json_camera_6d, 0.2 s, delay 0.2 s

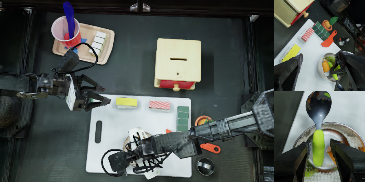R -5 216 846, -31 36 88, -36 -90 24, 30. L -95 10 747, 90 8 43, 34 51 -79, 60. Camera 924, 0 -25 -97
{"right": {"position": [-0.005, 0.216, 0.846], "rotation": [-0.881, 0.242, -0.407, -0.358, -0.903, 0.238], "gripper": 0.030}, "left": {"position": [-0.095, 0.010, 0.747], "rotation": [0.280, -0.858, -0.430, 0.338, 0.507, -0.793], "gripper": 0.060}}

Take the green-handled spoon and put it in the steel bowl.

{"right": {"position": [-0.004, 0.205, 0.806], "rotation": [-0.881, 0.245, -0.404, -0.359, -0.903, 0.235], "gripper": 0.045}, "left": {"position": [-0.095, 0.010, 0.747], "rotation": [0.280, -0.859, -0.430, 0.338, 0.507, -0.793], "gripper": 0.062}}
